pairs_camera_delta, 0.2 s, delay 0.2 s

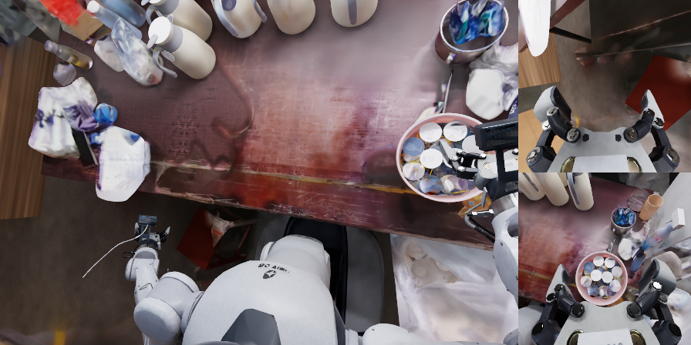R 406 -72 510, 10 -80 59, 92 -16 -37, 126. L -450 229 1189, -17 -48 86, 96 11 25, 126. Camera 954, -36 -6 -93

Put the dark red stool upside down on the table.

L: position x=+37 y=+38 z=+46 rotation rx=+0.1 ry=-0.7 rz=+4.8
